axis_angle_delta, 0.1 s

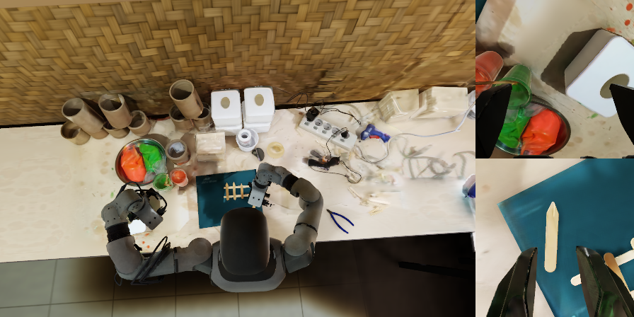R 195 -45 45, -49 20 -85, 38 93 -1, 29. L 164 333 193, -1 0 -100, -67 74 0, 81. Camera 45 23 1089, 30 0 -95, -3 -100 -1

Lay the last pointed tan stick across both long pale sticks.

right position: -1.1 -0.1 -0.7; rotation: 0.11 0.27 -0.96 1.7; gripper: 2.9
left position: 0.0 0.0 0.0; gripper: 8.2
